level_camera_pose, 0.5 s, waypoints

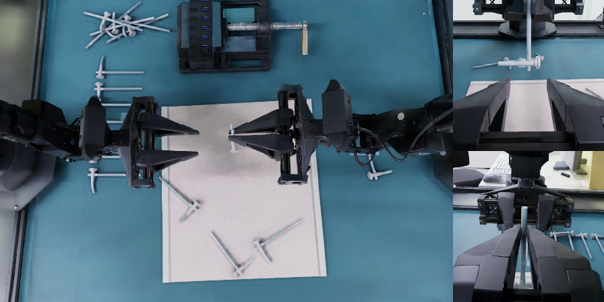R 0 593 159, -100 -2 0, 0 0 100, 3. L -80 643 159, 100 -1 0, 0 0 -100, 29. Camera 784, -3 97 22, 100 3 0
R500648290400498500500500600003 L480661290600499500500500400029

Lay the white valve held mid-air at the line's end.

R499646291400496500500500600000 L480660290600498500500500400030
